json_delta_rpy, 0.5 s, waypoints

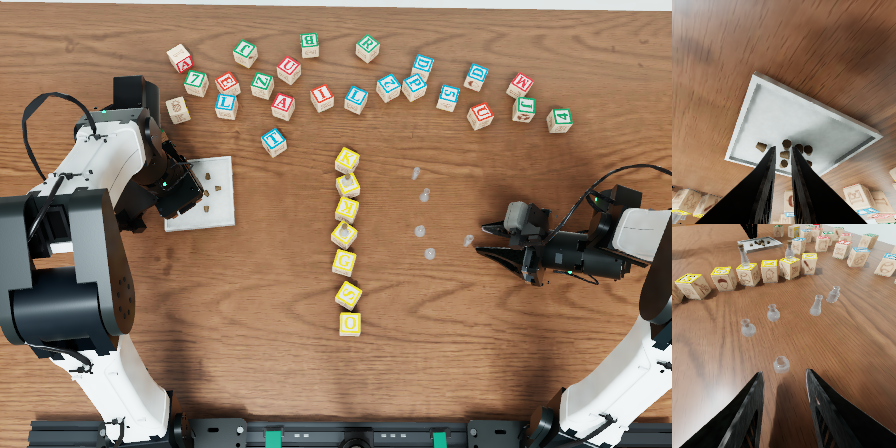R 300 -204 30, 28 86 -43, 95 -31 0, 37. L 369 259 32, 10 -17 -98, 84 54 -1, 16. Camera 20 42 877, 34 -1 -94, 0 -100 2

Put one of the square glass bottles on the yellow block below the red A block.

{"right": {"position": {"x": 1.4, "y": 12.1, "z": -13.5}, "rotation": {"roll": 0.2, "pitch": 0.7, "yaw": -0.2}}, "left": {"position": {"x": -1.1, "y": 1.6, "z": -9.9}, "rotation": {"roll": 0.1, "pitch": 0.6, "yaw": -0.5}}}
